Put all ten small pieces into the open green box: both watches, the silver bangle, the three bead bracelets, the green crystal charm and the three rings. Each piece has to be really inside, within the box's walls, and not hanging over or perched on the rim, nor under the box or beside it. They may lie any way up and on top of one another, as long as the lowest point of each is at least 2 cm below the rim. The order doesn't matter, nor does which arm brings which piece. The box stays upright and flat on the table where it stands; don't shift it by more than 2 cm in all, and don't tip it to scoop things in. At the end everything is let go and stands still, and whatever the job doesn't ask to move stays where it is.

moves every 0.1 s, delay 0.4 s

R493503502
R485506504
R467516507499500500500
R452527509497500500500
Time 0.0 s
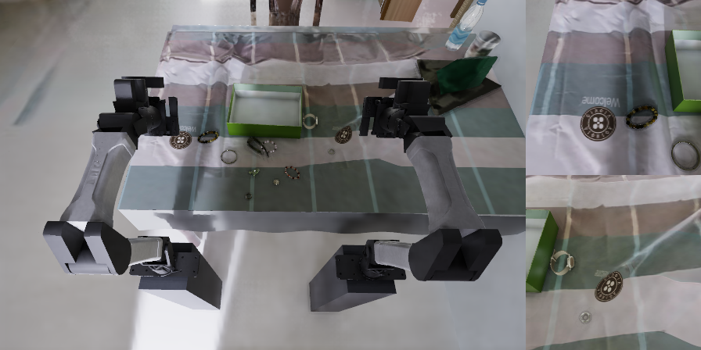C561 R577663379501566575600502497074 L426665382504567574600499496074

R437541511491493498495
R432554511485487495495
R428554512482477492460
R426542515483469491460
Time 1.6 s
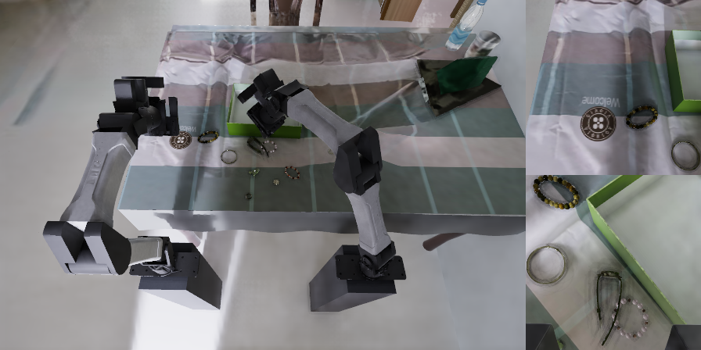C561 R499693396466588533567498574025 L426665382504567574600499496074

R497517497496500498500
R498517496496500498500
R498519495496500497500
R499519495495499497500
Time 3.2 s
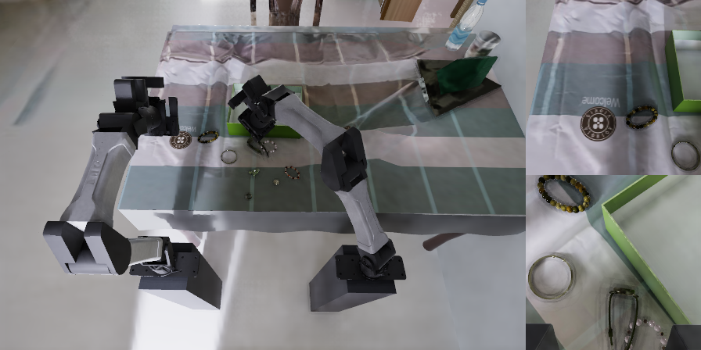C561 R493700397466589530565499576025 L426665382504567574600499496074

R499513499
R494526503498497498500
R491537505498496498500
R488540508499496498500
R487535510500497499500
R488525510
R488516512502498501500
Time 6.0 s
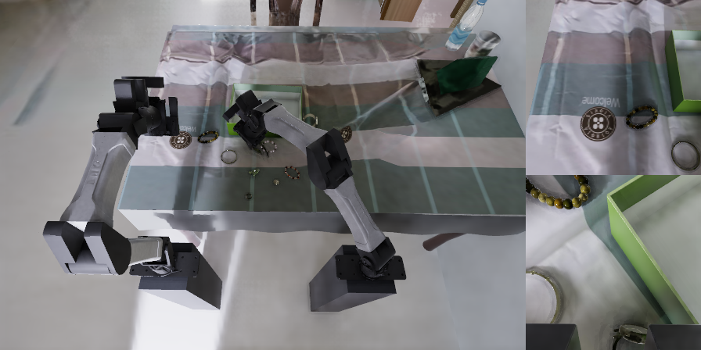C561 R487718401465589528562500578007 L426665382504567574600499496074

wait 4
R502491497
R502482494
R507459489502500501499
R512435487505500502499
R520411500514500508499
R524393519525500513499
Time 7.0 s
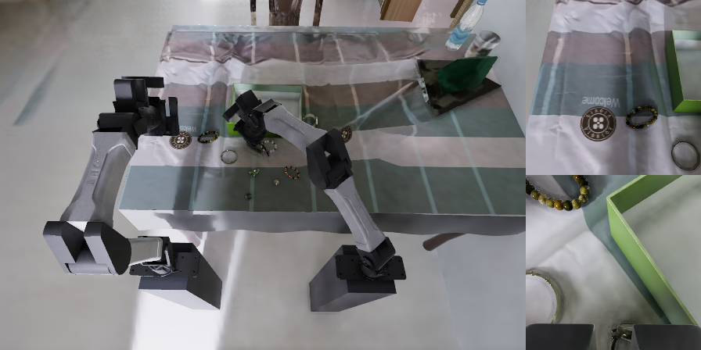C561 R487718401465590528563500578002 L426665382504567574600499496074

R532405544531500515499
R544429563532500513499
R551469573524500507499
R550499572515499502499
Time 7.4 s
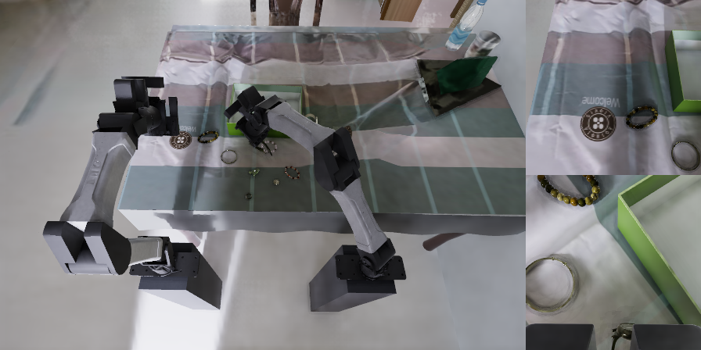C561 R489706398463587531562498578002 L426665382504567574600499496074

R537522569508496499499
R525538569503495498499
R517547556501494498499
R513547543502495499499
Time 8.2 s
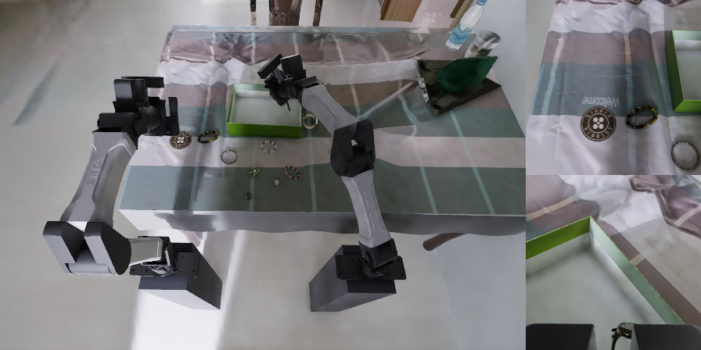C561 R508699443452562562567481571002 L426665382504567574600499496074

R506502505502498500499
R508505500
R509506500
R509506500
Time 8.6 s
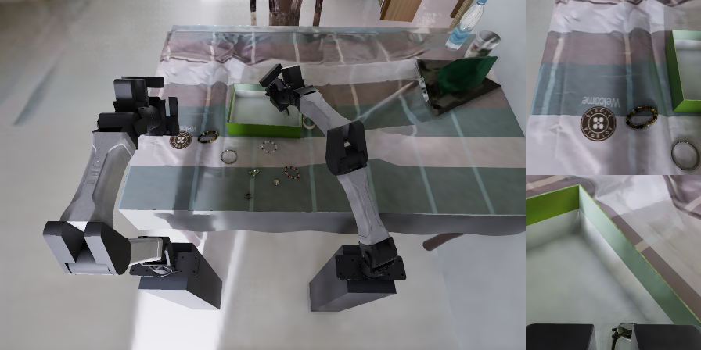C561 R508710448450561562566480572002 L426665382504567574600499496074

R509506500
R509506500
R508506499
R506506498
R502503498
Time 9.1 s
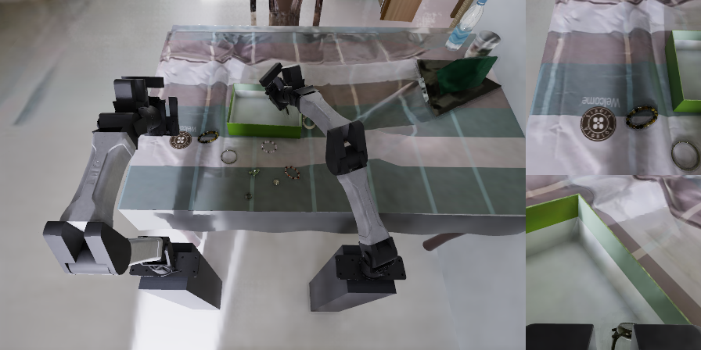C561 R508710449450559563566479573002 L426665382504567574600499496074

hold
R498497500
R498497500
R499497500
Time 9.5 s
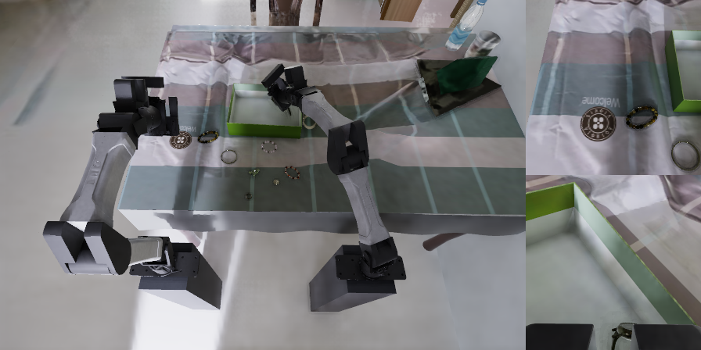C561 R510712449450561562565479573002 L426665382504567574600499496074

R499497500
R499497500
R499497500
R499497501
R499498501
R499497501
R500497501
R500497501
R500497501
R500497501
R500497501
R499497501
R500497501501500500519
R500498501501500500519
R500498501501500500516
R500498501
R500498501
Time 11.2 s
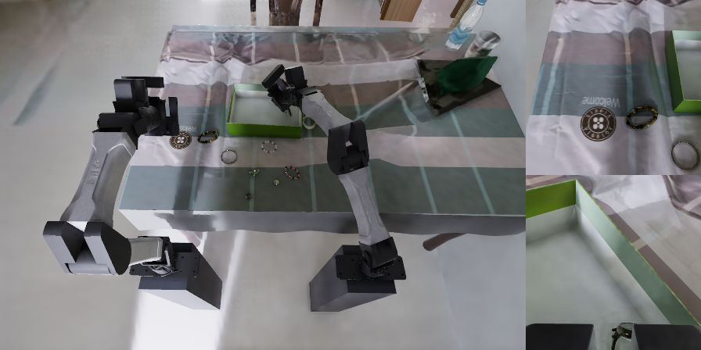C561 R511712449450561561565480573003 L426665382504567574600499496074

R500498501
R500498501
hold
hold
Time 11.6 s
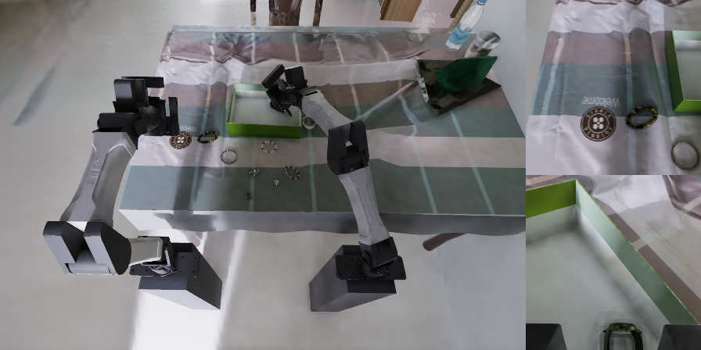C561 R510712449450561561565479573020 L426665382504567574600499496074

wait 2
R502487499
R504474497502500500500
R514453489
R524430481504500501500
R543428471500507502500
R556438466496514502500
R557468465486527502500
R551496468478537503500
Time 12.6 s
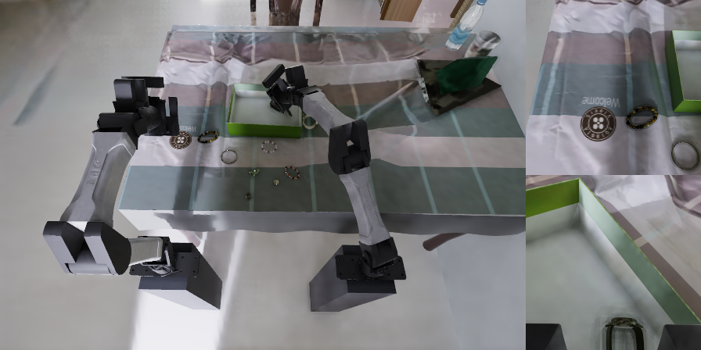C561 R512709446450562560564480574020 L426665382504567574600499496074

R544513472474544503500
R542514475474548504500
R537505485481547503513
R537510490485545503513
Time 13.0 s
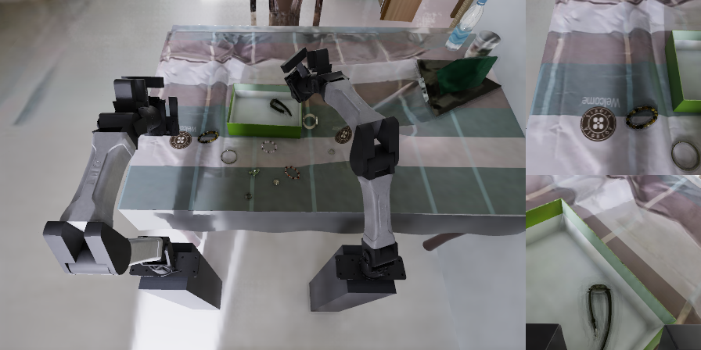C561 R528689436459565564575484565020 L426665382504567574600499496074

R535527490487537502511
R531540490488530501500
R521541491490520501500
R512539492492512500500
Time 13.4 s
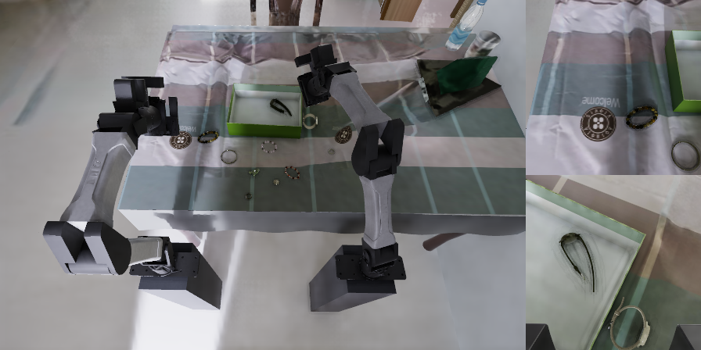C561 R540689426484582555595498531032 L426665382504567574600499496074

R506530495494507500500
R504524495495505500500
R503520495495504500500
R504520495495504500500
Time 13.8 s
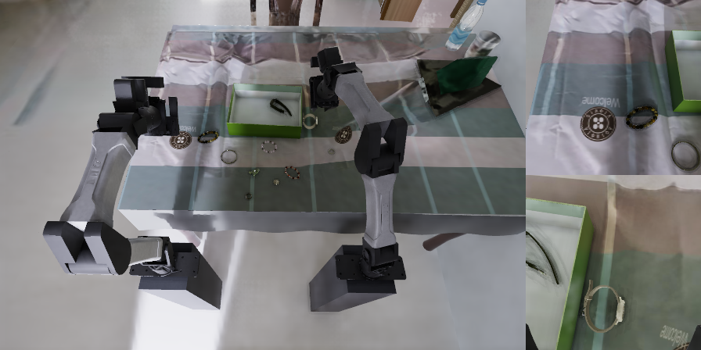C561 R548694424497586551600500506039 L426665382504567574600499496074

R504518495495504499500
R504518495495503499500
R504517495495503499500
R503514496496502500500
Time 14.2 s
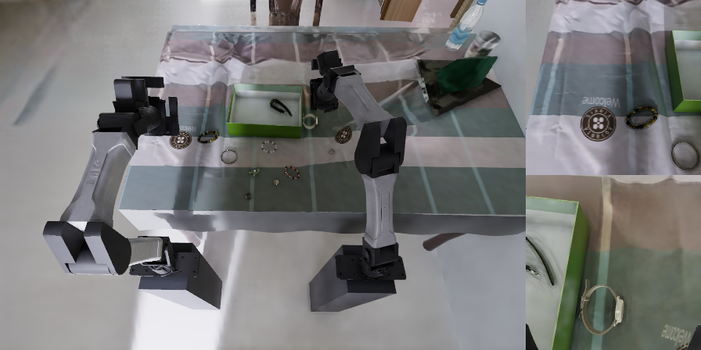C561 R548697424497586551600501504039 L426665382504567574600499496074

R502509497
R501502499
hold
hold
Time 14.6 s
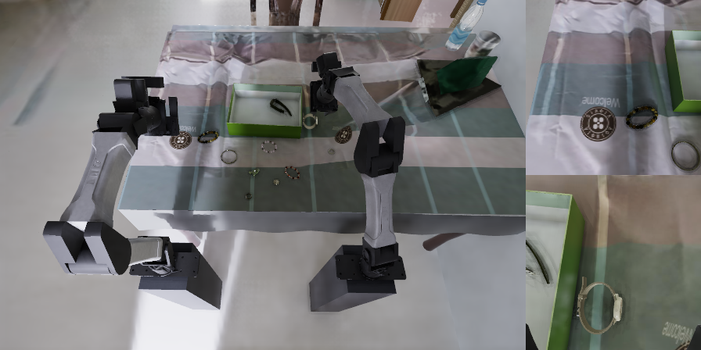C561 R549700424499587549600501501039 L426665382504567574600499496074

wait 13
R501504502
R502510504499500500500
R503523510499502499500
R503534516499503500500
R502536518
R502530518
R501519518
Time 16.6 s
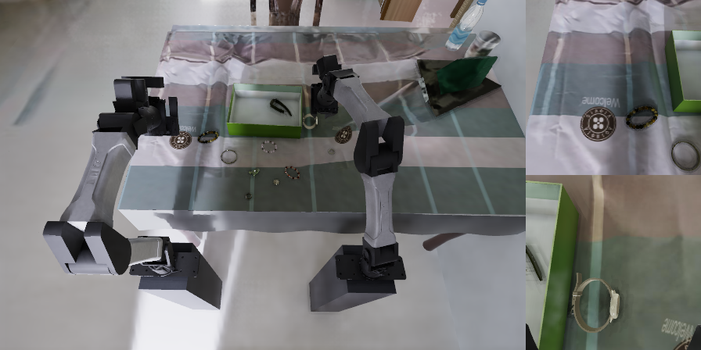C561 R550702423499588547600501500039 L426665382504567574600499496074

R500512518504501500500
R500507515504501500500
R500505511
R500503508
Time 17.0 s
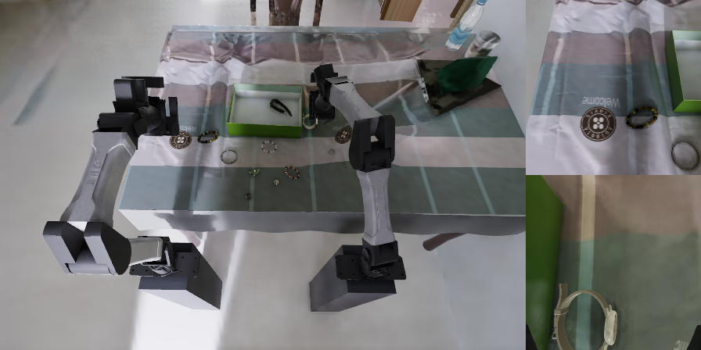C561 R551715427501590544600500499039 L426665382504567574600499496074

R500501507
R501500507
R501499507
R501500506
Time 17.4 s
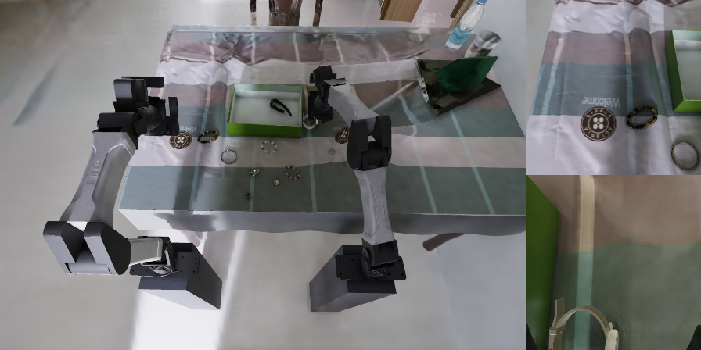C561 R550718430500589545600500498039 L426665382504567574600499496074

R501501505
R501501504
R501501502
hold
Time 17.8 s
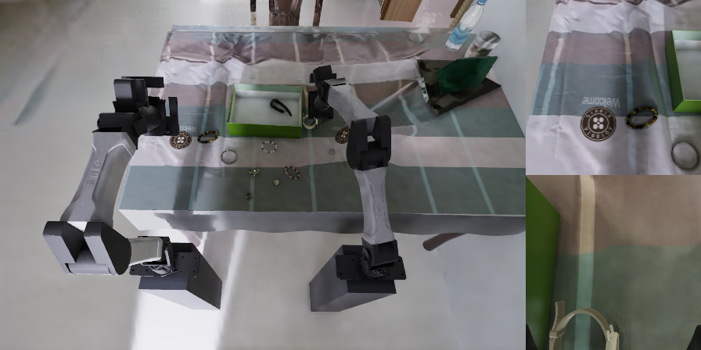C561 R550718431500589546600500498039 L426665382504567574600499496074

hold
hold
hold
R500500500500500501462
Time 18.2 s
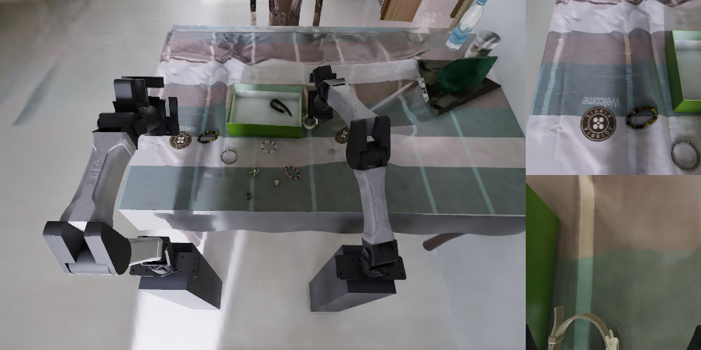C561 R550718432501588547600500498039 L426665382504567574600499496074

R500500500500500501462
R500500499500500500477
R499500499499499500494
R499500499499499500494
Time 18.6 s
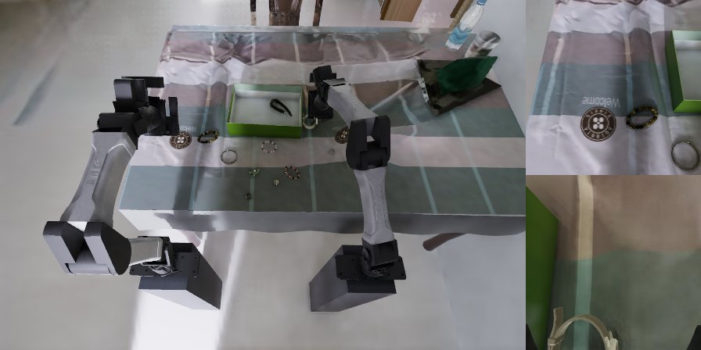C561 R550718432501588547600500498031 L426665382504567574600499496074

R499500499500499500494
hold
hold
hold
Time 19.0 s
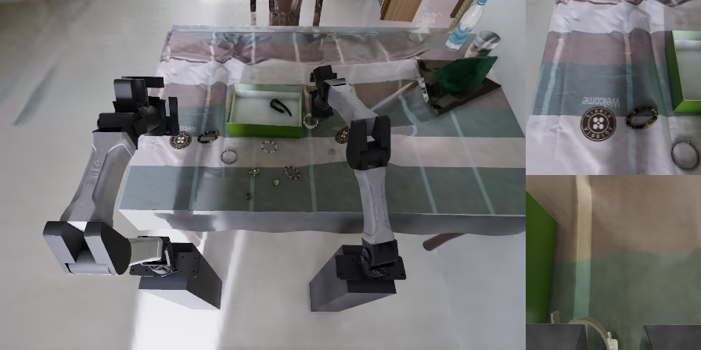C561 R551718432501588547600500497007 L426665382504567574600499496074

hold
hold
hold
R499500498
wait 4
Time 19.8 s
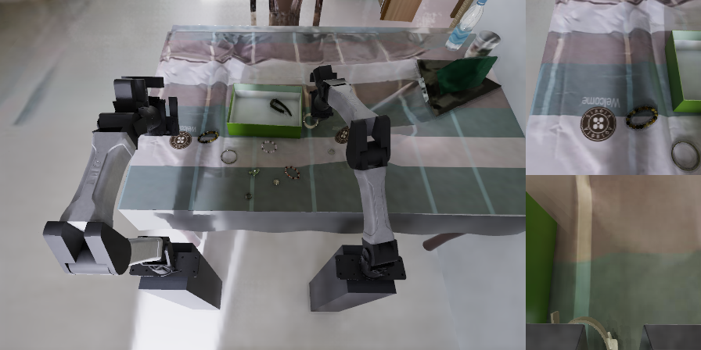C561 R551718432501588548600500497007 L426665382504567574600499496074

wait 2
R503492497
R505483495
R507462489
R509440486
R502416491505500501494
R492396499509499502494
R472403510515486503494
R457423517519473504494
R447467509513460501494
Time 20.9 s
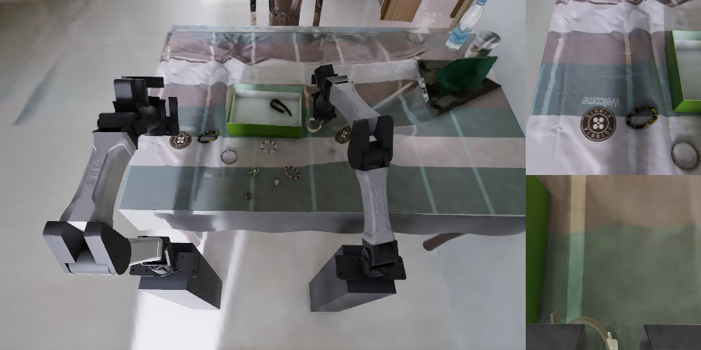C561 R553714424503592538600497498007 L426665382504567574600499496074

R446491505510452499494
R455508506509449498494
R464512504508447497494
R468510506511447498494
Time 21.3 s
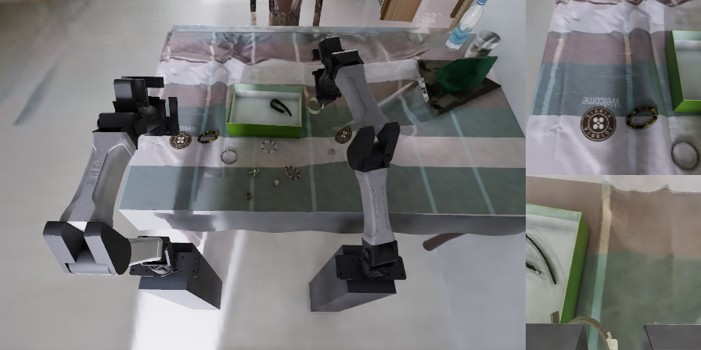C561 R547688426496587548599498512007 L426665382504567574600499496074

R467513509513446499494
R468525505510449498494
R468531507509452499494
R470541508507462499494
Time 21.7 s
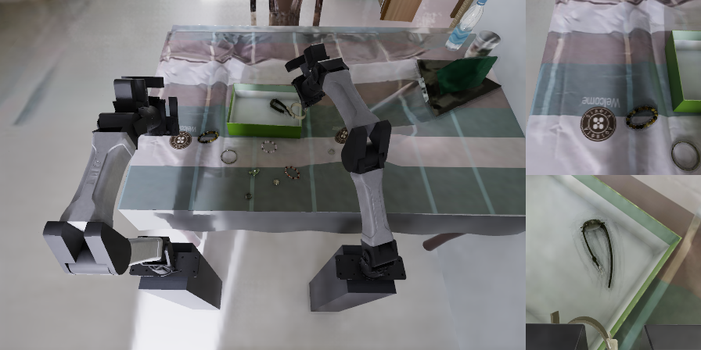C561 R534694427473585545582495558007 L426665382504567574600499496074

R473543509506472500494
R478529509505483501494
R484518506503490501494
R489511504502494501494
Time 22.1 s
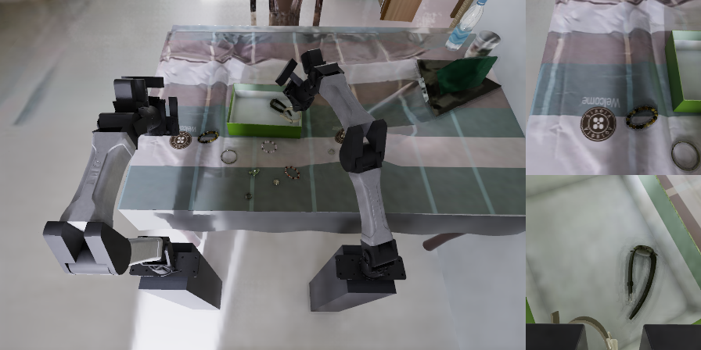C561 R526701429454582535546488588007 L426665382504567574600499496074

R492506505502497501494
R492502505502498501516
R493502504501499501516
R493502504501499501515
